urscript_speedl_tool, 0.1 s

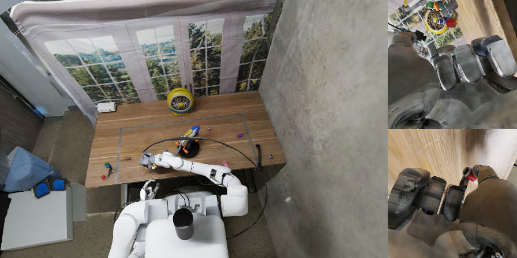R -345 1338 554, -2 100 7, 81 5 -58, 13, tips -33 -154 235, -33 -176 236, -11 -149 138, 8 -150 135, 27 -154 126. L -253 1249 415, 65 -5 76, -72 27 64, 25, tips -53 149 232, -51 182 232, -27 152 133, -6 155 129, 17 164 122. Camera 1406, -1 84 55, 100 1 0

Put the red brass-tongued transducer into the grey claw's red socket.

speedl(in_tool([0.057, 0.048, -0.081, 0.36, 0.31, 0.00]), a=5) # right
rq_move(255) # right
set_thumb([0.000, 0.000, 0.000]) # right
set_index([0.000, 0.000, 0.000]) # right
set_middle([0.000, 0.000, 0.000]) # right
set_ring([0.000, 0.000, 0.000]) # right
set_little([0.000, 0.000, 0.000]) # right
speedl(in_tool([0.000, 0.000, 0.000, 0.00, 0.00, 0.00]), a=5) # left
rq_move(179) # left
set_thumb([0.000, 0.000, 0.000]) # left
set_index([0.000, 0.000, 0.000]) # left
set_middle([0.000, 0.000, 0.000]) # left
set_ring([0.000, 0.000, 0.000]) # left
set_little([0.000, 0.000, 0.000]) # left
